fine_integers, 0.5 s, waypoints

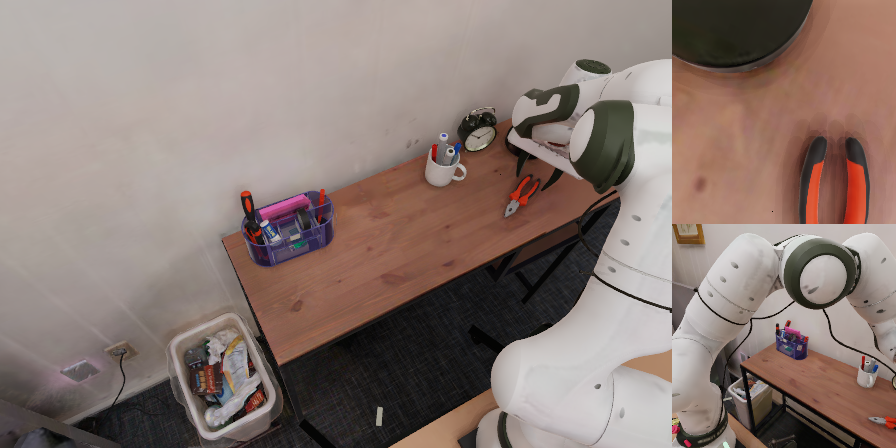R 460 -443 57, -2 4 -100, -93 -38 0, 65. Camera 41 357 1031, 47 -25 -85, -47 -88 0
46032,-44267,5663,-25832,17401,639,6450

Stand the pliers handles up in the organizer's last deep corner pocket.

46676,-45428,3140,-25705,17556,723,6544
